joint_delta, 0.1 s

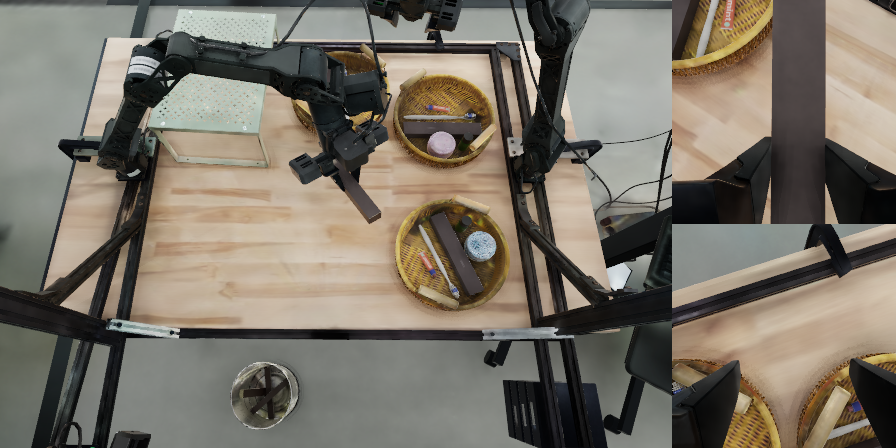R joints -36 113 105 -77 20 70, 281 -178 169, 32 -13 -94, -30 -95 3, 63. L joints -2 127 116 -61 27 51, -94 -35 146, -46 -27 -85, -54 84 2, 27. Camera -438 -11 854, 34 0 -94, 0 -100 0

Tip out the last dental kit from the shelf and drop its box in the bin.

R500500500500500500501 L481520520499512522495
